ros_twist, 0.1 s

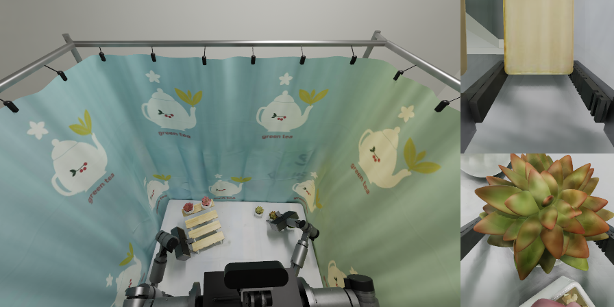R 502 -242 23, 52 29 -80, 47 -88 0, 79. L 332 272 41, 12 -35 -93, -94 -35 1, 51. Camera -73 70 1250, 70 -3 -72, -5 -100 0

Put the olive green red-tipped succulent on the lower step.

right_twist: {linear: {x: 0.000, y: 0.000, z: 0.000}, angular: {x: -0.02, y: 0.04, z: 0.05}}
right_gripper: {position: 0.080}
left_twist: {linear: {x: 0.000, y: 0.000, z: 0.000}, angular: {x: 0.00, y: 0.00, z: 0.00}}
left_gripper: {position: 0.040}
